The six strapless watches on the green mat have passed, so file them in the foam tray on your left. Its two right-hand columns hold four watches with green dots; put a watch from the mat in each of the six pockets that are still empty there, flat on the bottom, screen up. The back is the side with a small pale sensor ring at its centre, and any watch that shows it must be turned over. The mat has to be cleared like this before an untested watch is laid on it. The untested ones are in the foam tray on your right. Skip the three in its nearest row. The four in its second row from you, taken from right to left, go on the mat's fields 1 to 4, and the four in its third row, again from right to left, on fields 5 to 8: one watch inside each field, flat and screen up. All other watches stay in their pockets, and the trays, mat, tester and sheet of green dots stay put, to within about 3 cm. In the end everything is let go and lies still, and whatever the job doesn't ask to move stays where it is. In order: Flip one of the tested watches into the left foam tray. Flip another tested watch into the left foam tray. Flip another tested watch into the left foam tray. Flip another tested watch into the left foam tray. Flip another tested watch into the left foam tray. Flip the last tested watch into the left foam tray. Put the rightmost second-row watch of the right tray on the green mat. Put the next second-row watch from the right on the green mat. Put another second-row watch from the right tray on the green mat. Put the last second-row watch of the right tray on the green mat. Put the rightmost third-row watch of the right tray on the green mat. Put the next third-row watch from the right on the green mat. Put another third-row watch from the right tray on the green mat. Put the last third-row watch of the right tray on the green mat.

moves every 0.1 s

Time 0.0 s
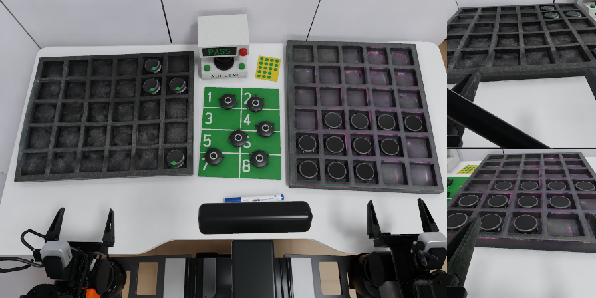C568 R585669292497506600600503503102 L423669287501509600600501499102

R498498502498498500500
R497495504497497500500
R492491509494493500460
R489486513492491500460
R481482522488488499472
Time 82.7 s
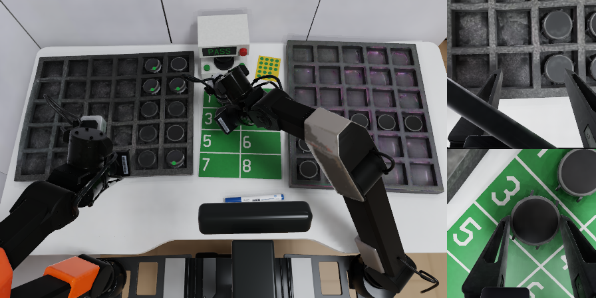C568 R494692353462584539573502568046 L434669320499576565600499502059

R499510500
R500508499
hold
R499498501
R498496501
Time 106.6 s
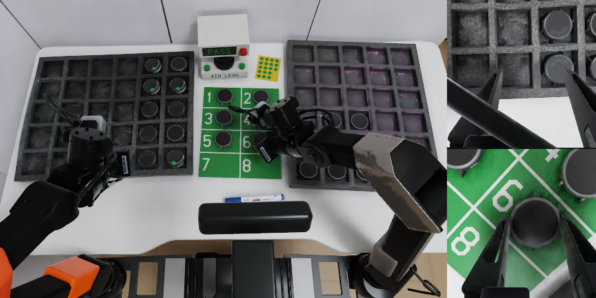C568 R519695336462584539574502568046 L434669320499576565600499502059

R499498501
hold
R499499501500500500514
R500499500500500500511
R500493500500500500507
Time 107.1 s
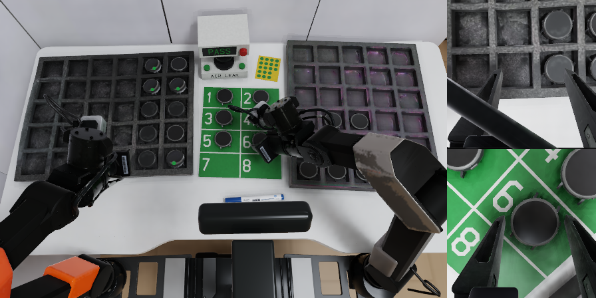C568 R519694336462584539574502568056 L434669320499576565600499502059

R500487500
R504479501
R508474502
R524479505
R538485508
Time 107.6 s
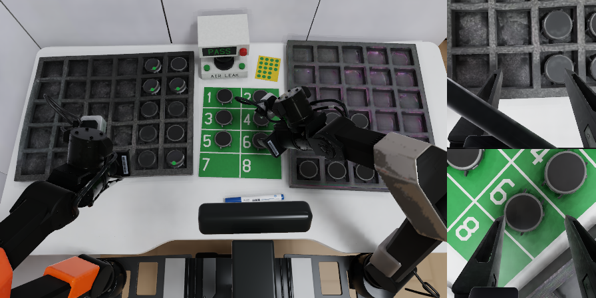C568 R524686337462584539573502569056 L434669320499576565600499502059

R555490510
R564493509
R573495510
R576496511499503499500
R575500510499504499500
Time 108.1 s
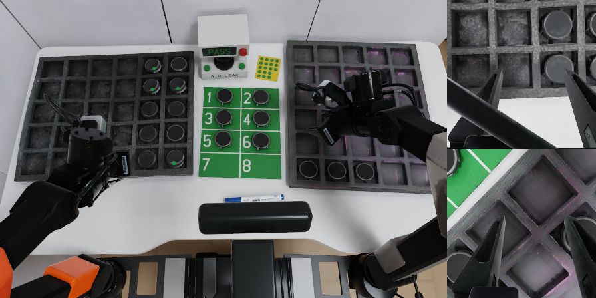C568 R556683343462584538572501569056 L434669320499576565600499502059

R572502510499504500500
R563503510
R556505510
R538505506
R526504504
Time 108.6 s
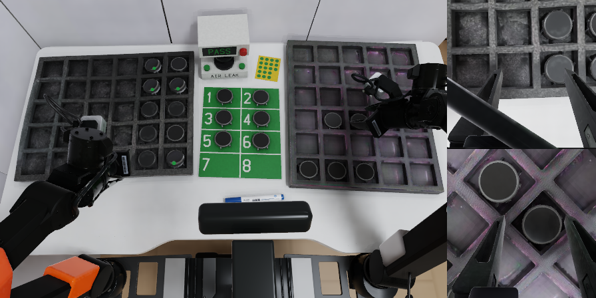C568 R581684347463584540574501567056 L434669320499576565600499502059

R511502502
R505501501
hold
hold
hold
R501504499
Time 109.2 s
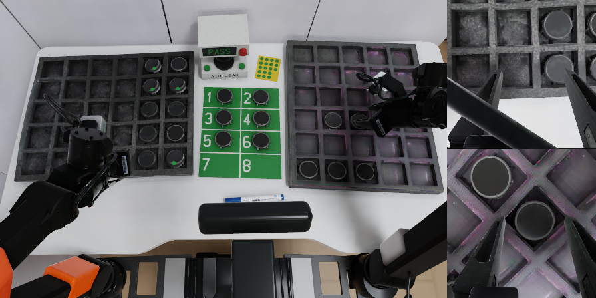C568 R583685348463584540574501567056 L434669320499576565600499502059

R502509498
R502515498
R501520498
R500519498
R500516498
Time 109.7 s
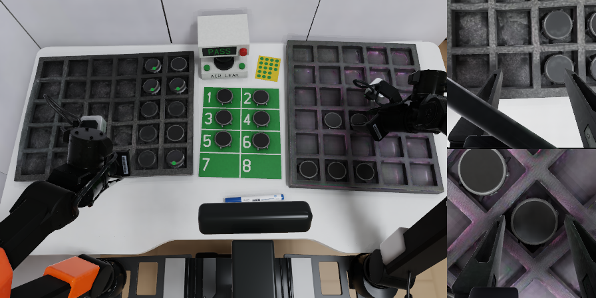C568 R583691348463584540575501567056 L434669320499576565600499502059

R500510499500500500491
R500505499500500500491
R500503499499500500494
hold
R500502500500500500487
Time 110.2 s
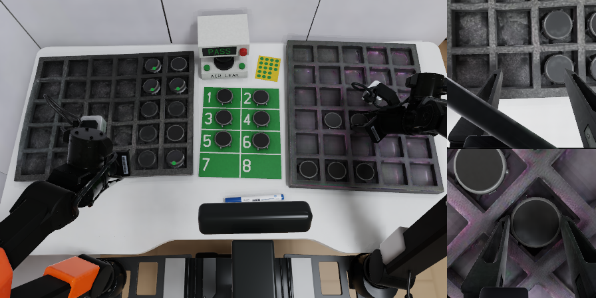C568 R583693348463584540574502567047 L434669320499576565600499502059

R500502499500500500487
R500501500500500500489
R500501500500500500489
R500501500500500500489
hold
R500494501
R500487502
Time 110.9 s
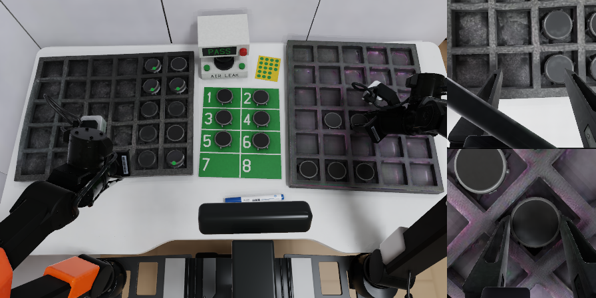C568 R583692347462584539574502567046 L434669320499576565600499502059

R497478500
R494471501
R478474496
R464481493
R446487486
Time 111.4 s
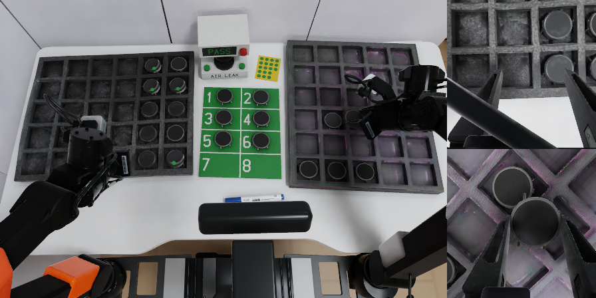C568 R576684346463584539575503566046 L434669320499576565600499502059

R436491482
R423491477501496500490
R417491476501496500490
R412494474502496500490
R410496474502496501490
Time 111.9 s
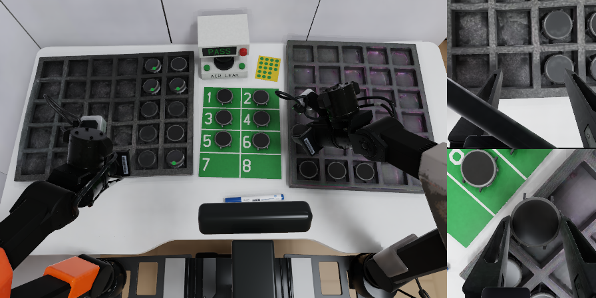C568 R542682335464585539576502565046 L434669320499576565600499502059

R412499474501496501490
R414502476501496500490
R422502478501496501490
R430503480500497501490
R447508485
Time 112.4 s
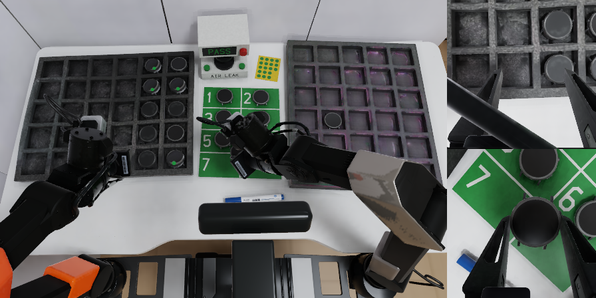C568 R502684322463585538574502567046 L434669320499576565600499502059

R458512488
R477515493
R489516498
R497516500
R499516500
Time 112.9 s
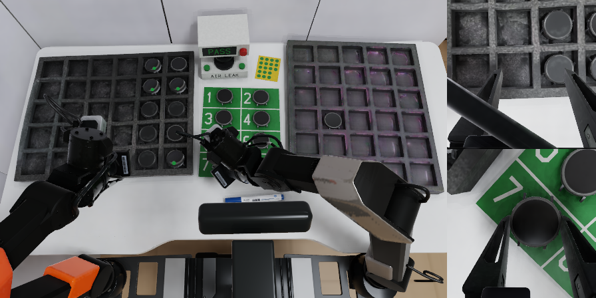C568 R493692320462584538573502568046 L434669320499576565600499502059

R500512499
R500507499
hold
R499498501
hold
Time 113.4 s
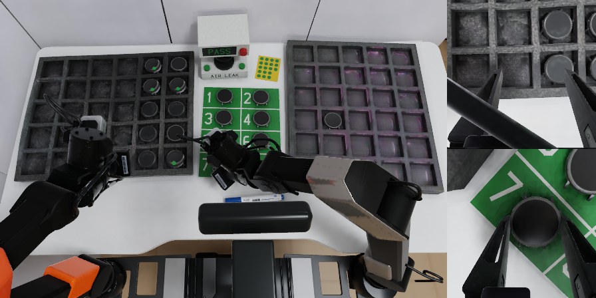C568 R493695320462584538573502568046 L434669320499576565600499502059

hold
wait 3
R500498500501500500514
R500499500501500500511
R500493500500500500507
R500488499
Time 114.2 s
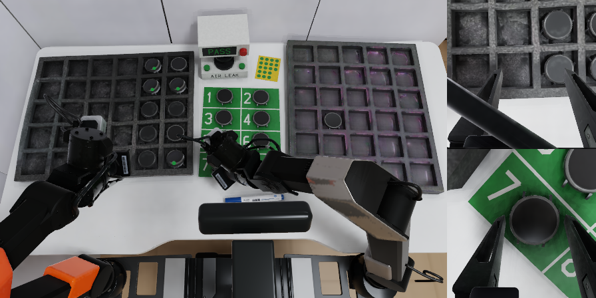C568 R494695320463585538573501568055 L434669320499576565600499502059

R504479501
R507473503
R522478509
R536485515
R555490520
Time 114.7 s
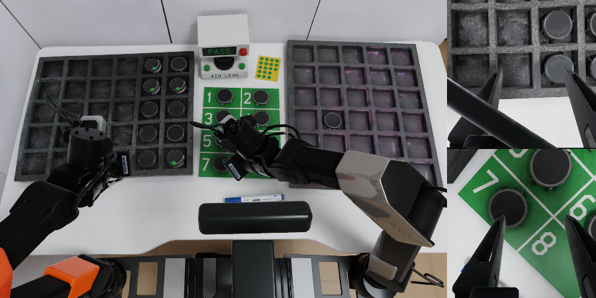C568 R503686324462584538573501569055 L434669320499576565600499502059

R564492522
R573492525
R577493527
R579497528500503500500
R579500527500504500500
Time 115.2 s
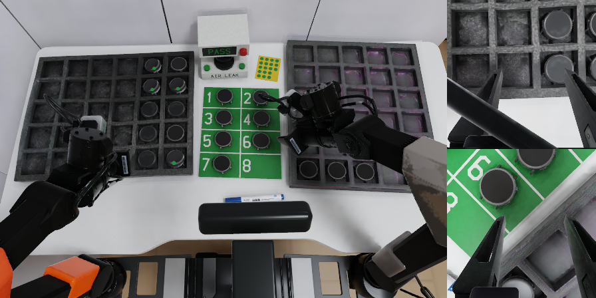C568 R537683338462584539572501569055 L434669320499576565600499502059

R574503524500504500500
R568503522500503500500
R555503517
R545503515
R526503509
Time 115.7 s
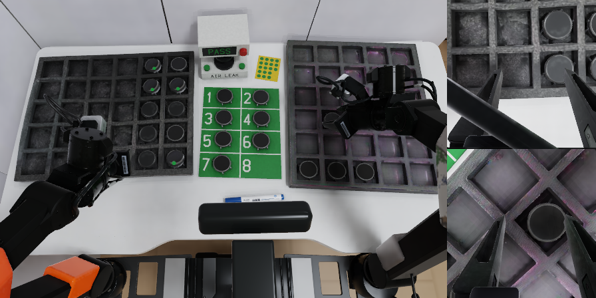C568 R564684347463584540574501567055 L434669320499576565600499502059

R514502505
R504501501
hold
hold
hold
R500505500
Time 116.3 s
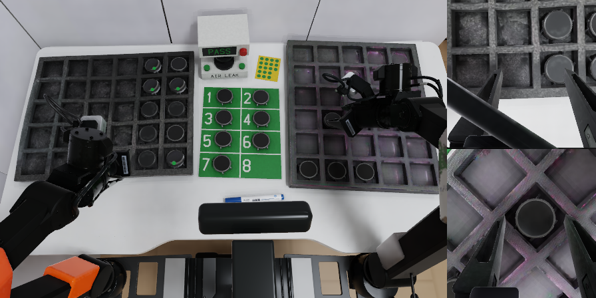C568 R566685348463584540574501567055 L434669320499576565600499502059

R501508500
R501514500
R501520499
R500519499
R500516499
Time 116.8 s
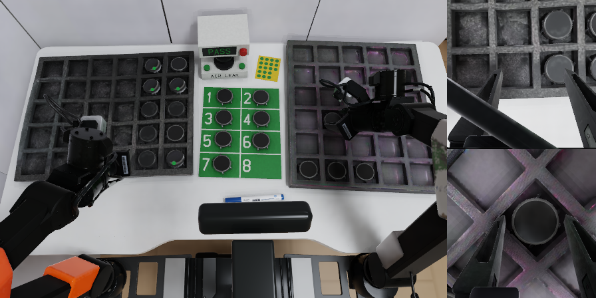C568 R566691349463584540574501567055 L434669320499576565600499502059

R500509499499500500491
R500506499499500500491
R501503499500500500495
R501502499
R500501499500500500487
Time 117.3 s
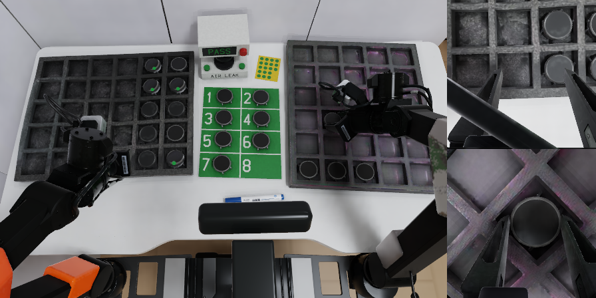C568 R566693348463584540574501567047 L434669320499576565600499502059

R500501500500500500487
R500501500500500500489
R500501500500500500489
R500500500500500500489
hold
R500494501
R500487502
R497478500
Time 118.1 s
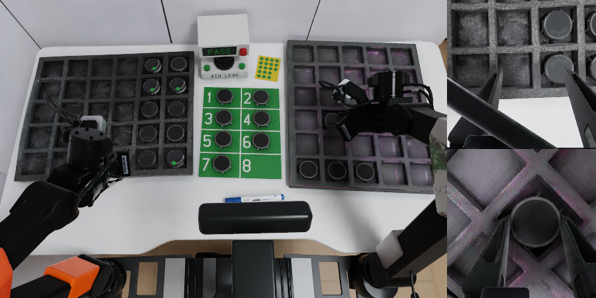C568 R566692348463585538574502567046 L434669320499576565600499502059

R494471499
R481473491
R469479485
R455486475
R448490469
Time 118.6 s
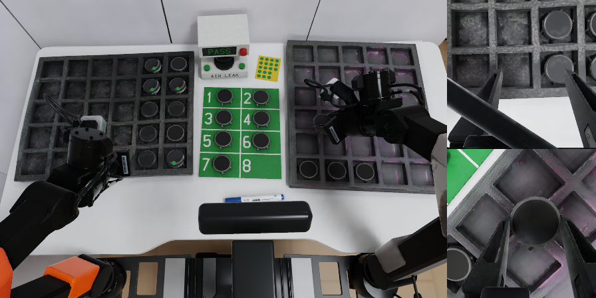C568 R554683341464584539575502566046 L434669320499576565600499502059

R441493465501497500490
R439496464501497500490
R440500464501496500490
R443503466501496500490
R453508472501497501490
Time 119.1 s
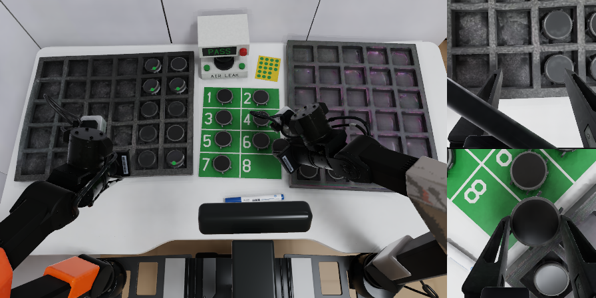C568 R527683324463584540574502567046 L434669320499576565600499502059

R460514476
R477519485
R488520492
R497519497
R499518498
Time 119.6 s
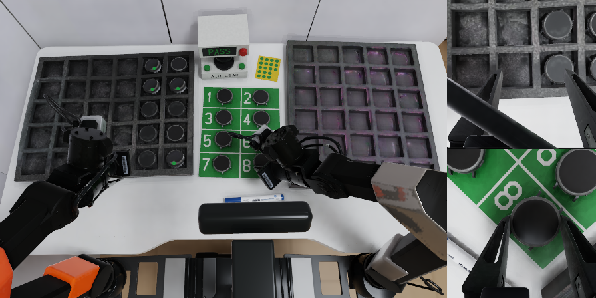C568 R519691319462584539573502568046 L434669320499576565600499502059

R500514499
R500510500
R500504500
hold
hold
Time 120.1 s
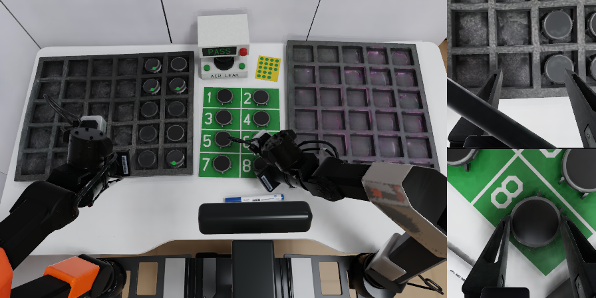C568 R519695319462584539573502568046 L434669320499576565600499502059

R499498501
hold
R499499500500500500514
R499499500500500500511
R500493500500500500507
R500487500
